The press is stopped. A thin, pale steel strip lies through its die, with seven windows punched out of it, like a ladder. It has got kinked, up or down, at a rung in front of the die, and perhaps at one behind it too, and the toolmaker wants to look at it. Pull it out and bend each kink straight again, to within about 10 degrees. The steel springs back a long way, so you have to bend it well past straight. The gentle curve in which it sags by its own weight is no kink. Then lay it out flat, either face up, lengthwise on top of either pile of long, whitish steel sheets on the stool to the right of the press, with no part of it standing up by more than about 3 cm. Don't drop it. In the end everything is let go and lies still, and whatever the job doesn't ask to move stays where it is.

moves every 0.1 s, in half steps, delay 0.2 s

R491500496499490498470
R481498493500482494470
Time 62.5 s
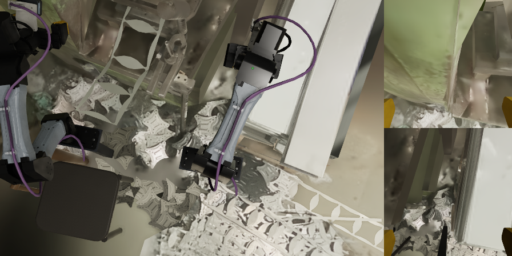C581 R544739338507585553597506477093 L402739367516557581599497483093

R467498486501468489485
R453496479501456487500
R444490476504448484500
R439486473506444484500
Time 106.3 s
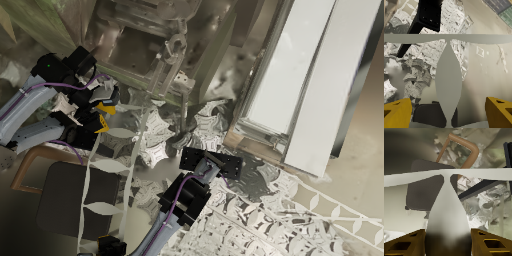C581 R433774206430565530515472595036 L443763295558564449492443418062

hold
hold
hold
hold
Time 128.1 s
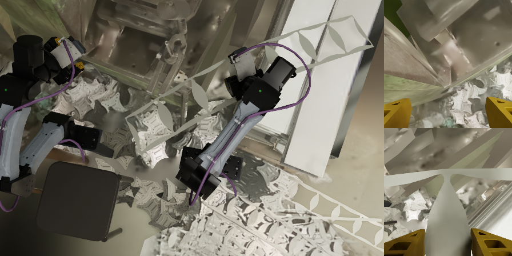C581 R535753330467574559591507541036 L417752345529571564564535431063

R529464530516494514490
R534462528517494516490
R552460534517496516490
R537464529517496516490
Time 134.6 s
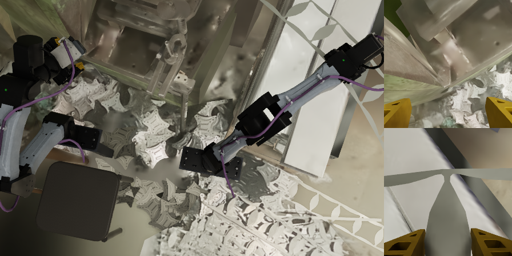C581 R625766345551575543552512416036 L417753345529572563564535431063

R533472483498574478490
R530486482495574483490
R520500474491574488490
R515504469489574490490
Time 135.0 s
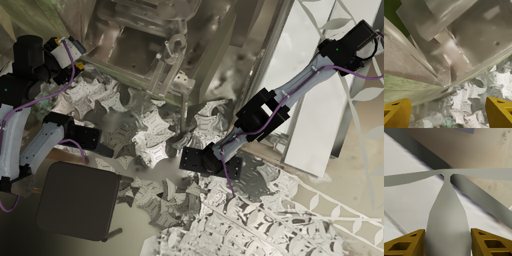C581 R627763347564572528528513405036 L417753345529572563564535431063

R509502464487574489490
R505498464485574490490
R503500464485574490490
R498506463483572490490
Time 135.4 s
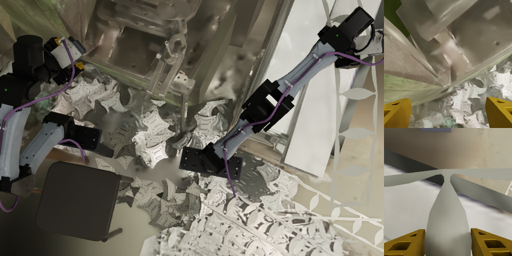C581 R629765349568572510499514401036 L417753345529572563564535431063

R503526479484558488490
R508542492484544486490
R511548503483532484490
R519548518484522479490
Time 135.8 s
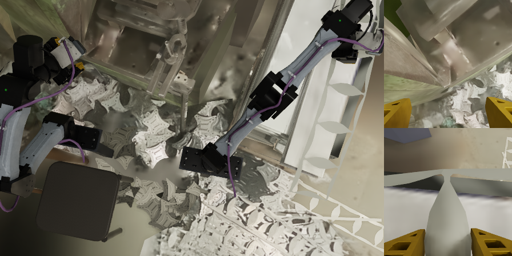C581 R630768352568573493473517405036 L417753345529572563564535431063

R525542524487516476490
R528536528489514474490
R531516523493512473490
R530510519495512472490
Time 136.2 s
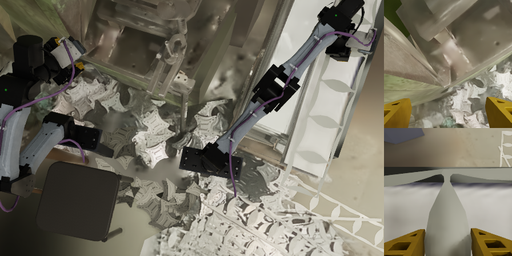C581 R631780358568573488467515407036 L417753345529572563564535431063

R528508511493512475490
R527510509493512475490
R523512508492510477490
R518512506492510477490
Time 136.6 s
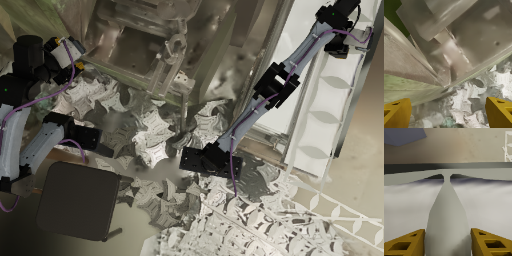C581 R634786362570571488467517407036 L417753345529572563564535431063

R518504506492510479490
R518504504492510479490
R517508502490510480490
R512510497489510482490
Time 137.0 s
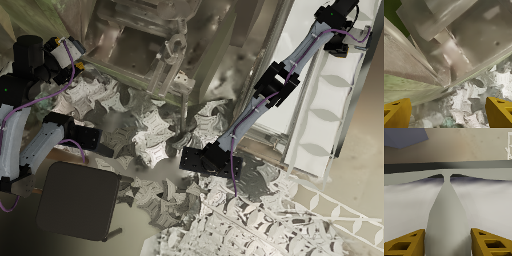C581 R635789365571569488467519408036 L417753345529572563564535431063

R515506500491510482490
R514500498493508481490
R512496497493508481490
R507498494492508486490
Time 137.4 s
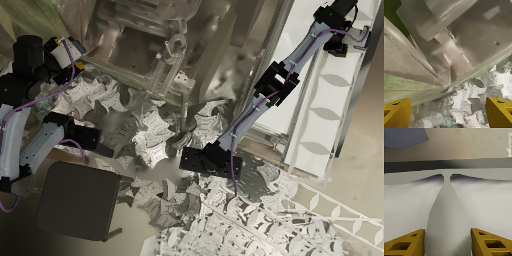C581 R636791366572568487467518408036 L417753345529572563564535431063

R507492494497508488490
R507490494499508490490
R507488496501508489490
R507490494501508489490
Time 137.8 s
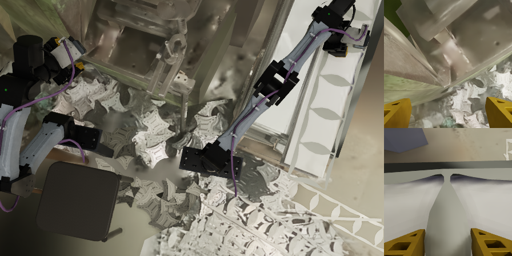C581 R636792366574566485467516407036 L417753345529572563564535431063

R507490494499508490490
R505490497502508491490
R503490497503506495490
R504490499503504495490
R502492499
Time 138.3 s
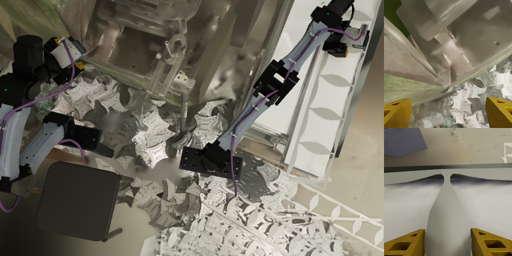C581 R637792365576563483466516407036 L417753345529572563564535431063

R502494501
R502494501
R501494502
R501494502
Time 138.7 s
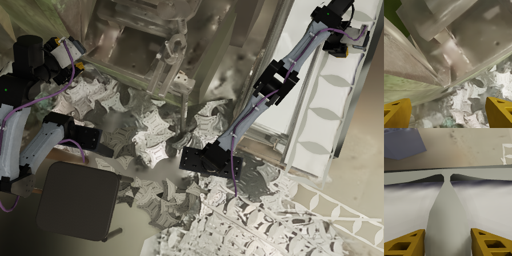C581 R637792365576562482465517408036 L417753345529572563564535431063

R501496502
R501494502502500499521
R501492502502500499521
R480474503502500499519
R454460500493496504500
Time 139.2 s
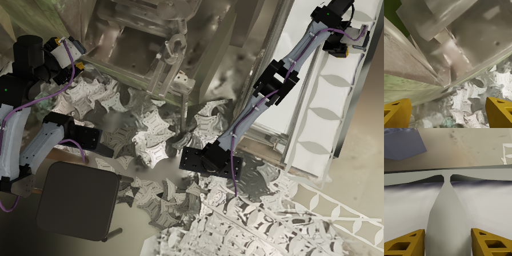C581 R637791365577562483464519409046 L417753345529572563564535431063

R422430488489492505500
R399396479487490506500
R394376452486492504500
R404370435488494501500
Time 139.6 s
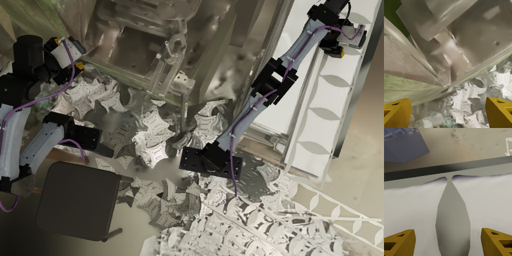C581 R632788366577562484462523411055 L417753345529572563564535431063

R413394401481496505500
R423414384477496506500
R440444394473494507500
R456464412473494507500
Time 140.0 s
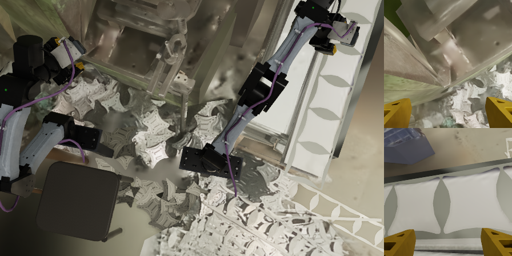C581 R618767360578561488463530412055 L417753345529572563564535431063

R473478431473494507500
R478492442472492510500
R479496446472492510500
R482492447473492509500
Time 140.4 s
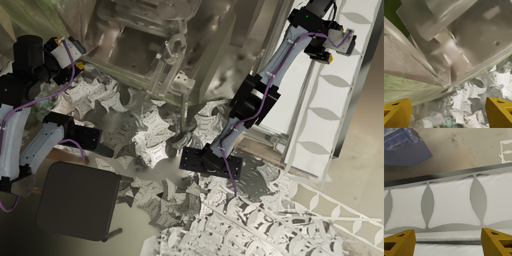C581 R612760351578561488463531412055 L417753345529572563564535431063

R484488448473492507500
R485486452473492507500
R485488452473492507500
R485492452473490509500
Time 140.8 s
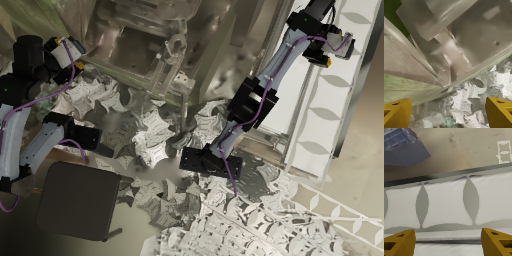C581 R610759348578561487462530412055 L417753345529572563564535431063

R486496454472490510500
R489496459473490509500
R489498466473490509500
R489502468473490509500
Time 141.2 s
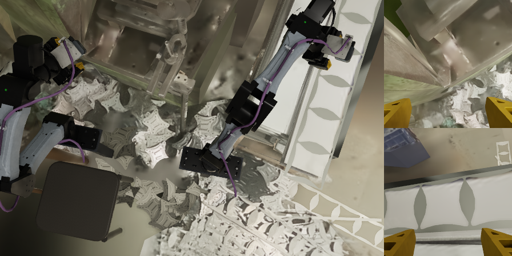C581 R610757346578561487462530412055 L417753345529572563564535431063

R489502468473490509500
R489502468473490509500
R490500470475492509500
R489500474477492508500
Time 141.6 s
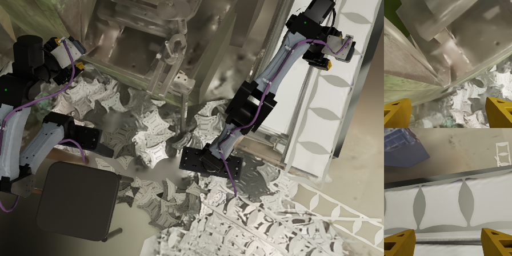C581 R610757345578561487463529412055 L417753345529572563564535431063

R491502482481494507500
R494502487488496503500
R498500494
hold
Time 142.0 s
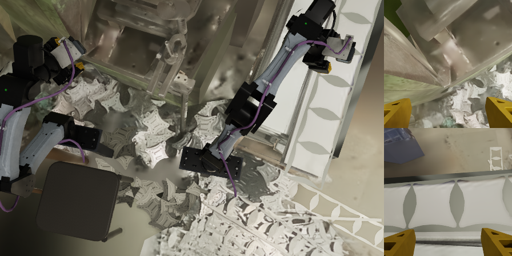C581 R609757342577562485465520408055 L417753345529572563564535431063

hold
hold
hold
hold
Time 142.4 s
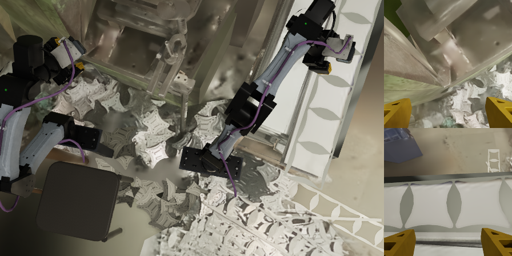C581 R609757342577562484466518408055 L417753345529572563564535431063

hold
hold
hold
hold
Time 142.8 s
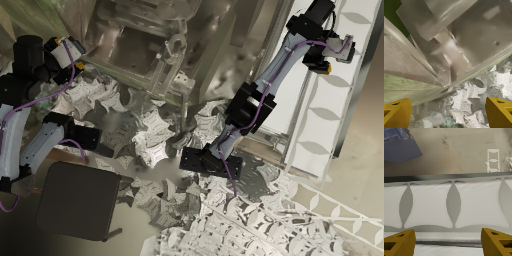C581 R609757342577562484466518408055 L417753345529572563564535431063

hold
hold
hold
hold
